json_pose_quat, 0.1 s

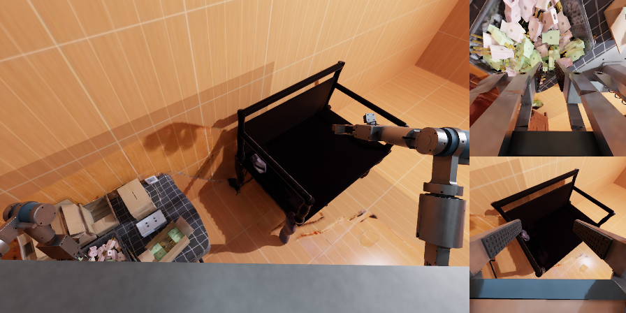R 639 -398 468, 76 1 -65, 0 -100 -1, 93. L 219 548 131, -21 -12 -97, 1 -99 12, 24. Base. Camera 54 1 1048, 61 1 -79, 1 -100 0
{"right": {"position": [0.639, -0.398, 0.468], "rotation": [0.005, -0.908, 0.000, -0.419], "gripper": 0.093}, "left": {"position": [0.219, 0.548, 0.131], "rotation": [0.062, 0.992, -0.003, -0.106], "gripper": 0.024}, "base": [0.000, 0.000, 0.000]}

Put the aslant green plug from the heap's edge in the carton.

{"right": {"rotation": [0.006, -0.908, -0.001, -0.419]}, "left": {"position": [0.220, 0.549, 0.126], "rotation": [0.063, 0.993, -0.007, -0.102]}}
